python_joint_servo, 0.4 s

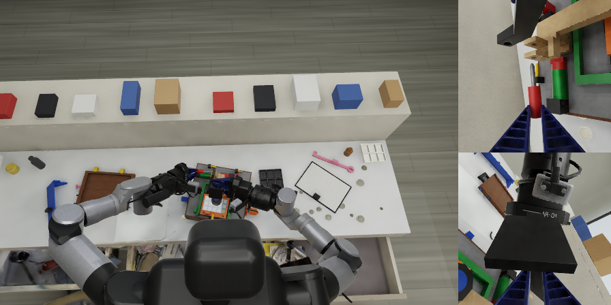R joints -25 -41 39 -88 -140 33 105, 408 10 185, 31 95 -9, 51 -8 85, 15. L joints -65 64 -87 -99 17 8 94, 476 84 133, 49 -63 -60, -69 14 -71, 14. Camera -1 -26 1341, 42 -2 -91, -4 -100 1
right.servo_j([-0.443, -0.707, 0.683, -1.539, -2.448, 0.581, 1.838])
right.gripper.move(0.015)
left.servo_j([-1.135, 1.124, -1.511, -1.734, 0.290, 0.141, 1.635])
left.gripper.move(0.014)

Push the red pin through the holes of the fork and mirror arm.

right.servo_j([-0.429, -0.660, 0.667, -1.481, -2.461, 0.609, 1.800])
right.gripper.move(0.000)
left.gripper.move(0.000)
